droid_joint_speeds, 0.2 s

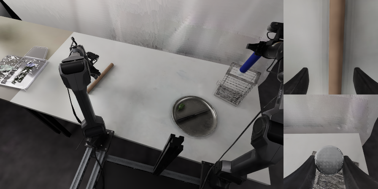R joints -3 97 -109 0 55 -2, 480 -327 392, 79 -7 -61, -5 -100 5, 35. L joints 39 111 -76 -8 54 50, 335 504 83, 14 0 -99, -19 -98 -3, 57. Camera -183 20 833, 53 16 -83, 30 -95 1

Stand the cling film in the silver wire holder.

[0.02, 0.29, -0.07, -0.03, 0.04, 0.02, 1.00, -0.12, 0.26, -0.18, -0.01, -0.01, -0.11, 0.44]
